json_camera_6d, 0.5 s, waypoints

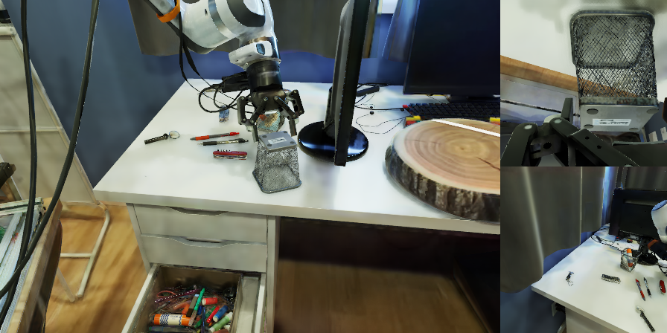R 58 -61 754, 18 98 -2, 95 -17 26, 87. Camera 478, -2 -83 -56
{"arm": {"position": [0.058, -0.061, 0.754], "rotation": [-0.249, 0.067, 0.966, 0.951, -0.170, 0.257], "gripper": 0.087}}

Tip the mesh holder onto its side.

{"arm": {"position": [0.057, -0.055, 0.755], "rotation": [-0.238, 0.036, 0.971, 0.955, -0.173, 0.241], "gripper": 0.044}}
